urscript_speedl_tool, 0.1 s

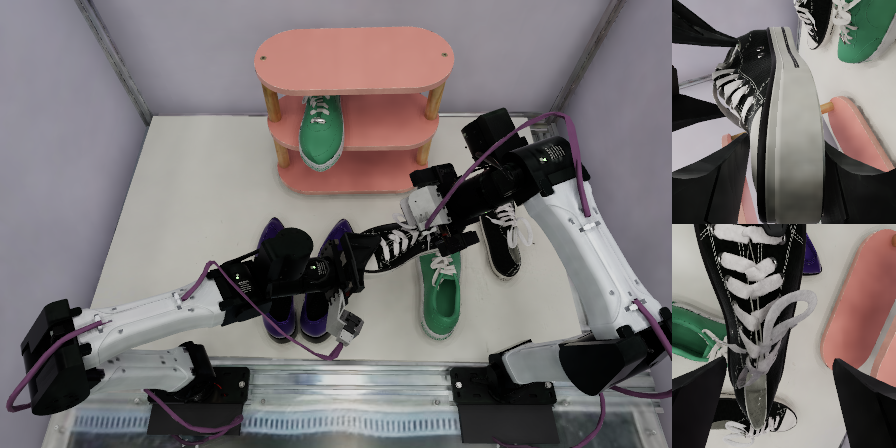R 151 659 398, -62 78 10, -34 -38 86, 88. L 47 695 355, 91 33 25, -34 94 0, 47. Camera 947, -2 86 51, 100 2 0

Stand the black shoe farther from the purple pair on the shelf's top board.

speedl(in_tool([-0.026, 0.019, -0.108, -0.42, -0.17, 0.17]), a=5) # right
rq_move(12) # right
speedl(in_tool([0.000, 0.000, 0.000, 0.00, 0.00, 0.00]), a=5) # left
rq_move(249) # left
